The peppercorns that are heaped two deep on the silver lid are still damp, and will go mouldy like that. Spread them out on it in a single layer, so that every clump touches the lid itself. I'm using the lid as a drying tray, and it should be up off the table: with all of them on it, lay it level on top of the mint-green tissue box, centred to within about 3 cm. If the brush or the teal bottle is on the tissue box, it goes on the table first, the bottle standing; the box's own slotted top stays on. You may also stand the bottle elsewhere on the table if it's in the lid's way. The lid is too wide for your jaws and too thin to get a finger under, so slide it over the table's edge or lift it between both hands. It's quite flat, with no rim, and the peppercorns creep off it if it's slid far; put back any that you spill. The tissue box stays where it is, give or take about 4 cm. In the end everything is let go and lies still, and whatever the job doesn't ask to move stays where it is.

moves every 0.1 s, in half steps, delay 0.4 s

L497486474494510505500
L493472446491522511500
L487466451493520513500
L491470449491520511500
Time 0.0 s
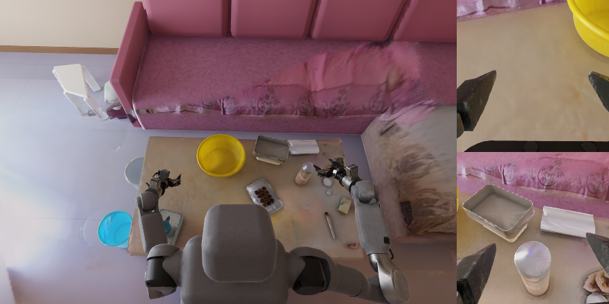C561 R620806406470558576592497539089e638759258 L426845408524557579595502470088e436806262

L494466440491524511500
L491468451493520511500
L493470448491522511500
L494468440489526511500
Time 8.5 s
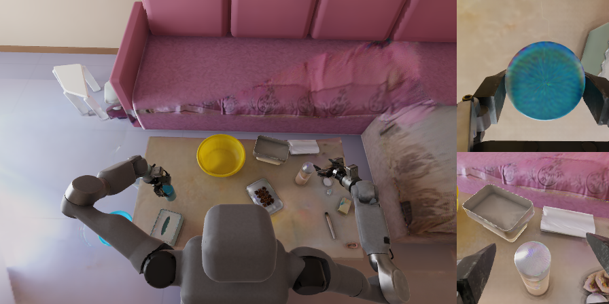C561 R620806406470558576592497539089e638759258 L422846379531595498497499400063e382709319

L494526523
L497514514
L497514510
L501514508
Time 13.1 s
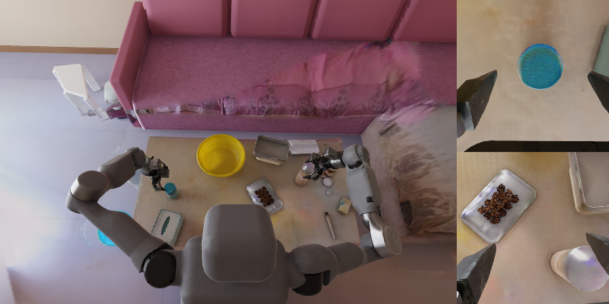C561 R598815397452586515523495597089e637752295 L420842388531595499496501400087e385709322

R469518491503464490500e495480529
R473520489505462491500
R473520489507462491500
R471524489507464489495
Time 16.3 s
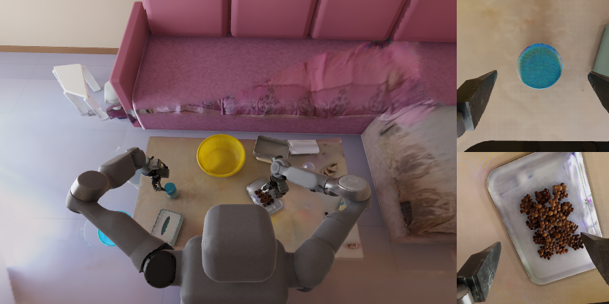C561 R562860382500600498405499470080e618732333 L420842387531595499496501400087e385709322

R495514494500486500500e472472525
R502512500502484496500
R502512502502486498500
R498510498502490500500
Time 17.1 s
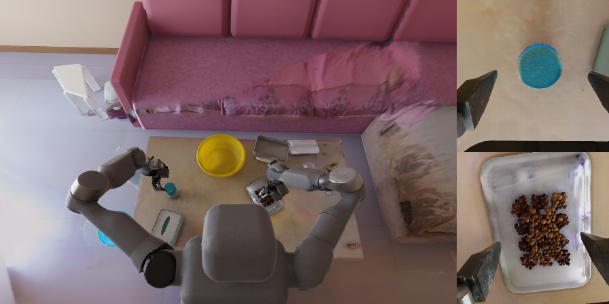C561 R560865380500600500414500450080e611726339 L420842387531595499496500400087e385709322

hold
hold
hold
R495516490500500500474
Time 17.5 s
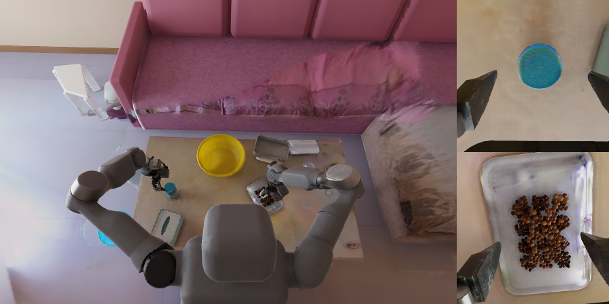C561 R560865380500600500414500449080e609724341 L420842387531595499496500400087e385709322

R488530483500500500474
R485540473498500500460e468506519
R487542475498500500473e462502524
R496528484500498498484
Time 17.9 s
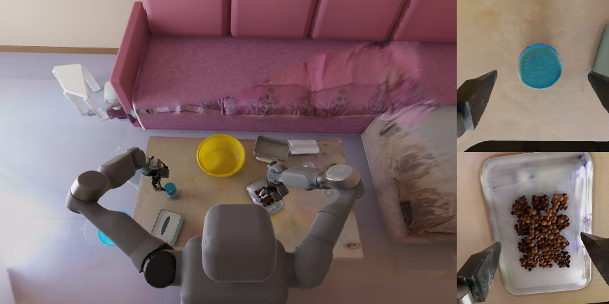C561 R560866380500600500414500449077e609724342 L420842387531595499496500400087e385709322

R497516490500500498495
R499518494
R498522498e473500515
R502522502e470496517
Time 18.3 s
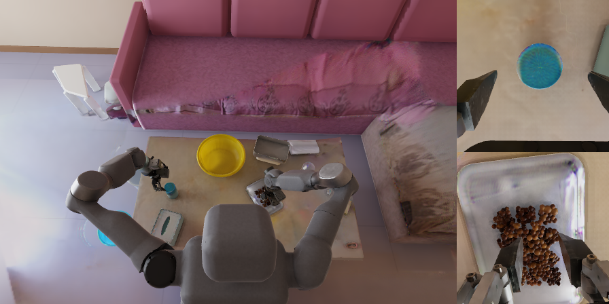C561 R557873375499600500414499449035e604725344 L420842387531595499496500400087e385709322

R504518504
R505516506
R502516502
R502510500500500500467
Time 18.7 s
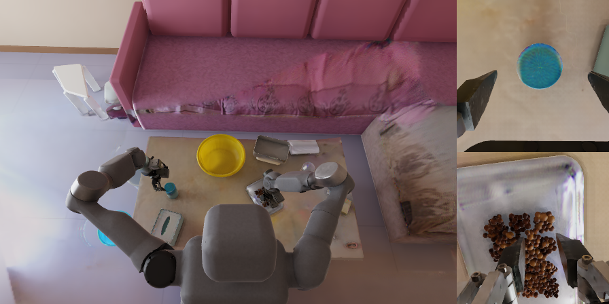C561 R556877374499600499414499449033e601727346 L420842387531595499496500400087e385709322

R500504502500500500467e489494507
R500500502500500500478e489492507
R503498506502500500487
R503498506502502500487
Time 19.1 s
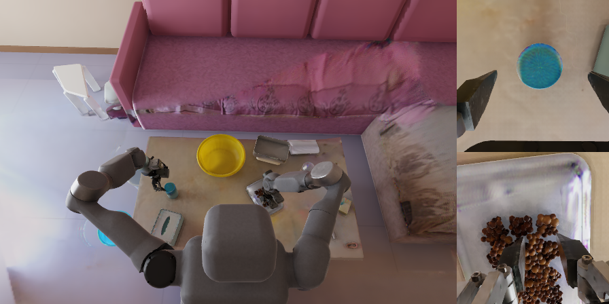C561 R556879374500600499414500449028e598728347 L420842387531595499496500400087e385709322

R500500502500500500487
R500488500
R500478502
R500472502
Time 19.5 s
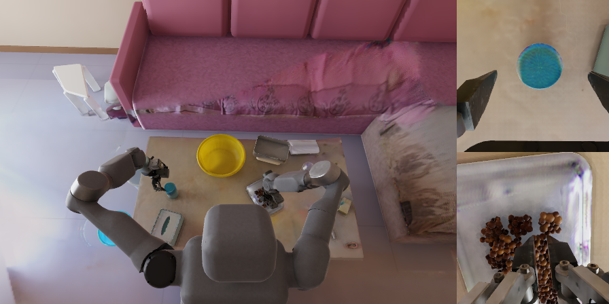C561 R556880374500600500414500449014e597727348 L420842387531595499496500400087e385709322

R500470500
R500482500e492476505
R500494502e488486505
hold
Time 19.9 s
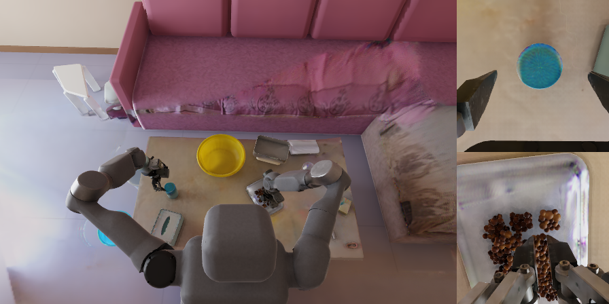C561 R556877374500600499414499448014e598725348 L420842387531595499496500400087e385709322

hold
hold
hold
R527498489
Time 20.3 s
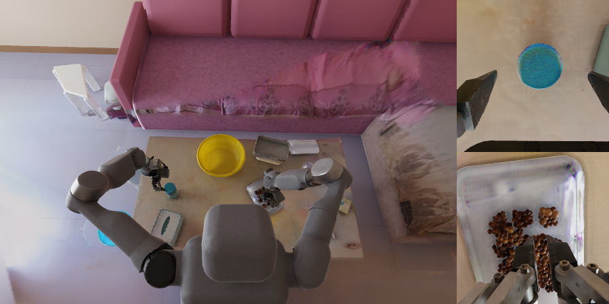C561 R556874374500600499414500449014e598722348 L420842387531595499496500400087e385709322

R556498476
R558500474500502498490
R548510477500502498490
R544520480500500500489
R532516483
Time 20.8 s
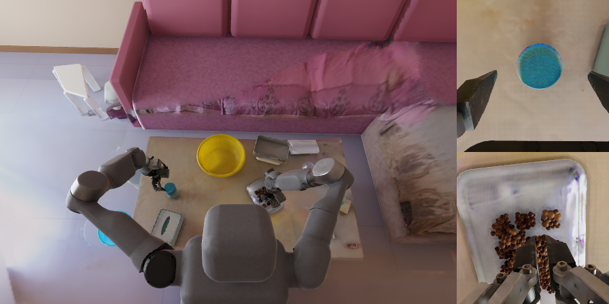C561 R559874373499600500415499448012e599721347 L420842387531595499496500400087e385709322

R515524488
R502534500e483522510
R500526498e483516510
R504512498500500498521
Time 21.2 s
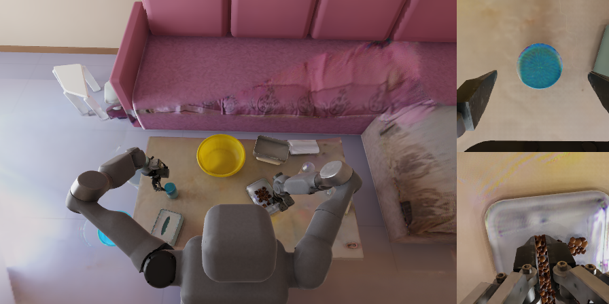C561 R569876369500600500414500449012e604721344 L420842387531595499496500400087e385709322

R502504500500500500521
R502502500500500500517
R502502500500500500507
hold
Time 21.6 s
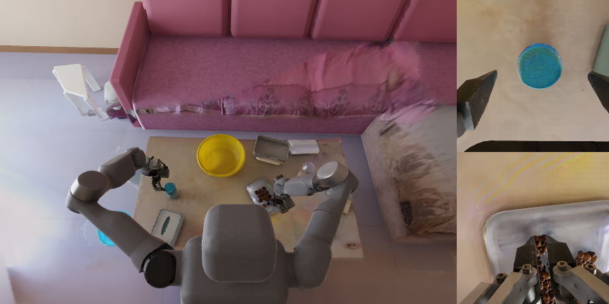C561 R570880369500600500414500449013e603723345 L420842387531595499496500400087e385709322

hold
hold
hold
R500486500
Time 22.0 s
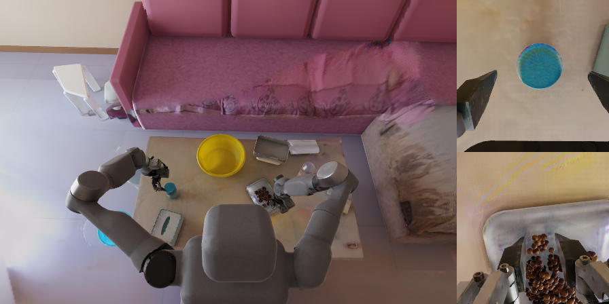C561 R570880369500600500414500449032e603723345 L420842387531595499496500400087e385709322

R500472500
R500460500500500500506
R498454500500500500506
R498470500500500500505
R498488500
hold
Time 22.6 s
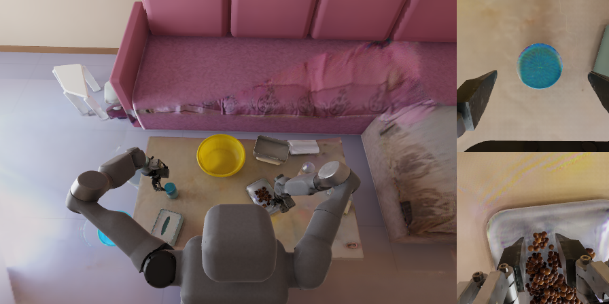C561 R570877369500600500414500449033e604721345 L420842387531595499496500400087e385709322

hold
hold
hold
hold
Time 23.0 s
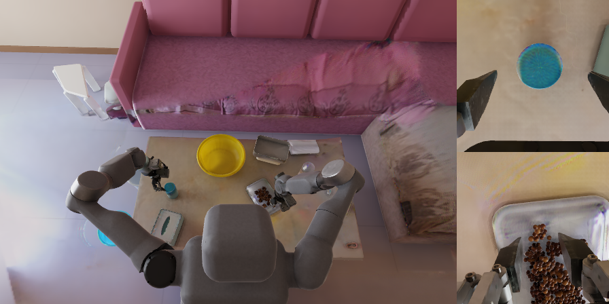C561 R570873369500600500414500449038e605717344 L420842387531595499496500400087e385709322

R484500526
R469500551500502500500
R462500564
R476506543
R488512521
R495518507e475508513
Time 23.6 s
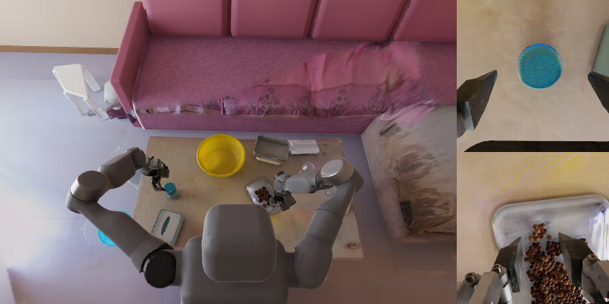C561 R568873371501600499414500449038e604717345 L420842387531595499496500400087e385709322

R496522502e475508513
R502522500
R500522500
R498520500
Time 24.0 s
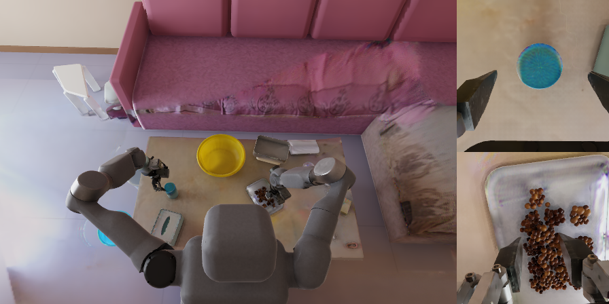C561 R564874378500600500414500450038e599720347 L420842387531595499496500400087e385709322

R498516500
R498510502500502500462
R498504502500500500462e488500505
R498502502500500500473e490496505
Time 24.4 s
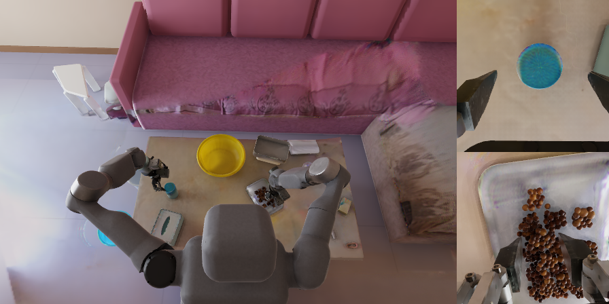C561 R564878378500600500414500450038e596722349 L420842387531595499496500400087e385709322

R498500502500500500492
R498500504
R498500504
R500500500
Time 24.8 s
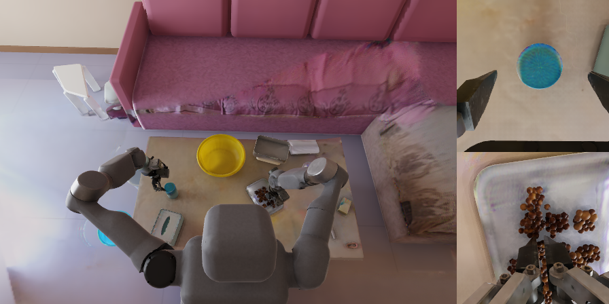C561 R564879378500600499413500450004e594723349 L420842387531595499496500400087e385709322

hold
hold
hold
R500486500500500500514
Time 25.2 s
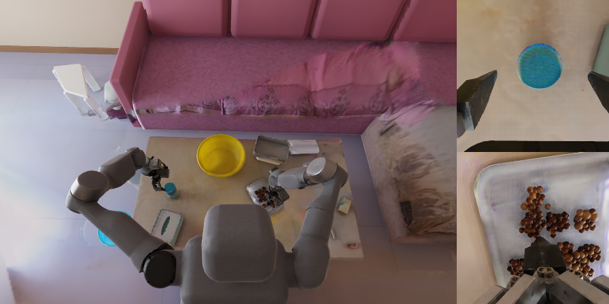C561 R564879378500600499413500450000e594722350 L420842387531595499496500400087e385709322

R500474500500498500507
R494474505500498500520
R489480507500500500515
R485482510500500500529
R481482512500500500521
R481482512500500500530e477480508
R481484510500500500521e475480511
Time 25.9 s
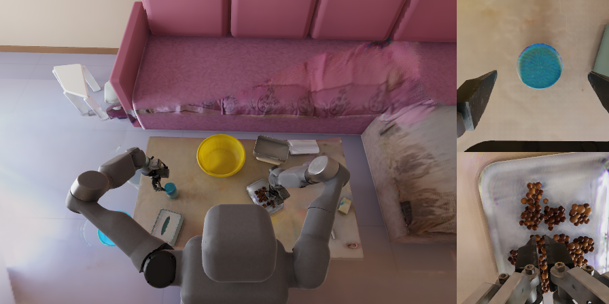C561 R564875379500600499414500450014e594719349 L420842387531595499496500400087e385709322

R491490509502498500513
R498496502500500500505
hold
hold
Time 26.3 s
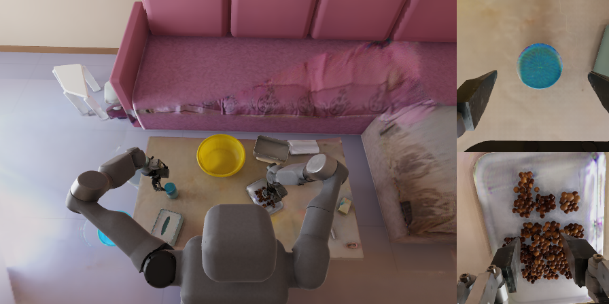C561 R560872381500600499413500450047e592717350 L420842387531595499496500400087e385709322

hold
hold
R494504519500500500488
R488508539500500500488
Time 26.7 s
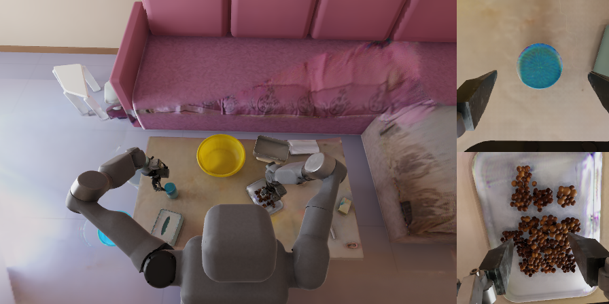C561 R559871382500600500414500450056e590716351 L420842387531595499496500400087e385709322

R485512552502500500478
R483512552502498500484
R489512535500498500490
R494514521
R499520506
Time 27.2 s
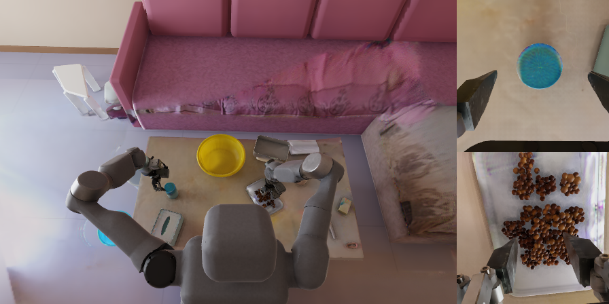C561 R558872386500600499414500450045e588717352 L420842387531595499496500400087e385709322

R498522500e480516504
R496522498e482514504
R500522500
R502520500
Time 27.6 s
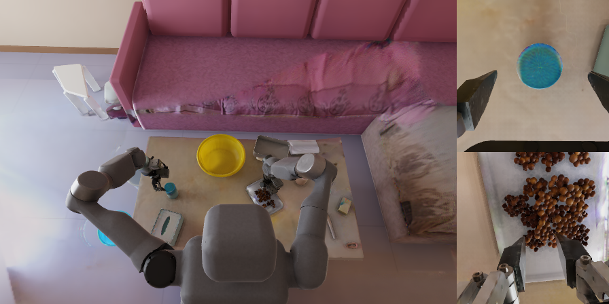C561 R557874393500600500414500449032e584721353 L420842387531595499496500400087e385709322

R502518498
R500510500500500500469
R500506498500500500469
R500502500500500500479
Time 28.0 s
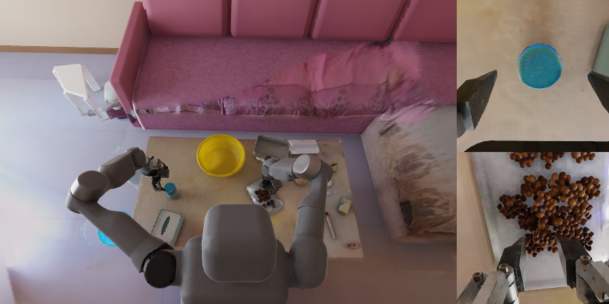C561 R556878393500600499414500449032e582724354 L420842387531595499496500400087e385709322

R500502500500500500484
R500502500500500500484
R500502498500500500484
R500492498
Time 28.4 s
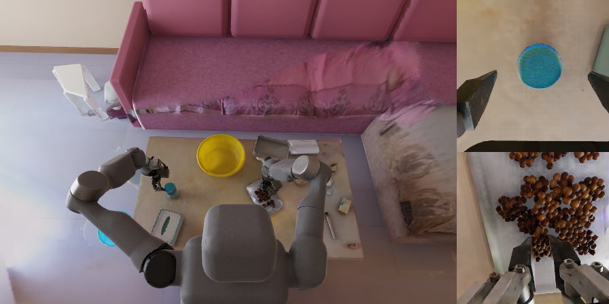C561 R556879393500600499414500449018e581725354 L420842387531595499496500400087e385709322

R500480498
R500470500
R500468502
R500480502
R500492500
hold
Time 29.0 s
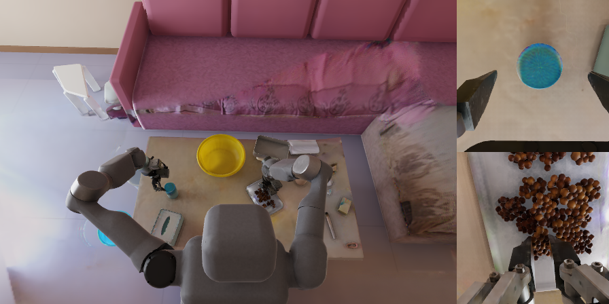C561 R556877393500600499414500449018e582724354 L420842387531595499496500400087e385709322

hold
hold
hold
R525498484
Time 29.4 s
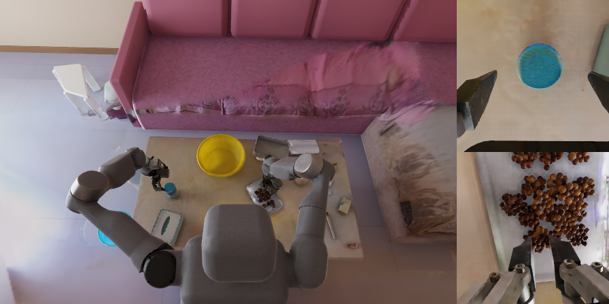C561 R556874393500600500414500449018e583721353 L420842387531595499496500400087e385709322

R549498467
R562500460
R560506458
R558512458
R545512465
R522524482
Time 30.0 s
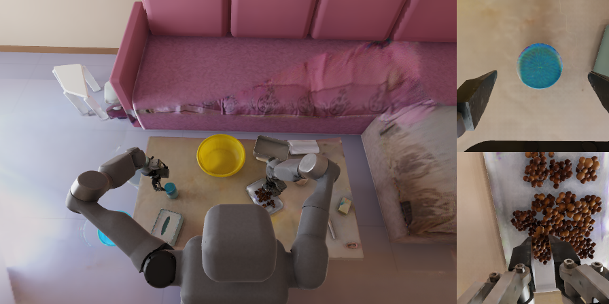C561 R562874389500600500414500449018e587719352 L420842387531595499496500400087e385709322

R504536496
R502530498
R498514500500500500516
R496502504502500500516
